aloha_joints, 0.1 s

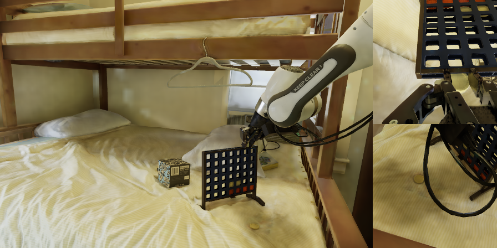R joints -23 14 5 -123 -13 168 15, 661 -209 323, 49 -19 -85, 35 93 -1, 30. Camera 189 596 572, 71 -68 -19, -69 -72 4
[-0.404, 0.239, 0.086, -2.149, -0.230, 2.937, 0.256, 0.34]

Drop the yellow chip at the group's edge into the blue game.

[-0.402, 0.248, 0.084, -2.137, -0.238, 2.935, 0.268, 0.00]
